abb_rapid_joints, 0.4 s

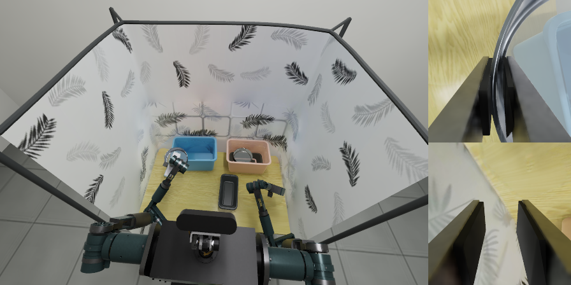R joints -81 91 69 -112 146 -109 30, 452 -386 149, 32 -47 -82, 44 84 -31, 22. L joints -114 -104 130 -110 24 129 -104, 488 277 242, 33 24 -91, 93 -22 28, 6. Camera -96 -26 1281, 62 4 -78, 8 -100 1
T_ROB_R: MoveAbsJ [-80.8,91.3,68.5,-112.4,146.0,-109.3,29.6], vmax, fine, tool0;
T_ROB_R: g_MoveTo 21.7;
T_ROB_L: MoveAbsJ [-113.8,-104.2,130.2,-110.0,24.3,129.2,-104.4], vmax, fine, tool0;
T_ROB_L: g_MoveTo 6.4;

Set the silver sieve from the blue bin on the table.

T_ROB_R: g_MoveTo 22.3;
T_ROB_L: MoveAbsJ [-101.2,-104.2,131.6,-111.7,29.4,129.1,-119.2], vmax, fine, tool0;
T_ROB_L: g_MoveTo 0.0;
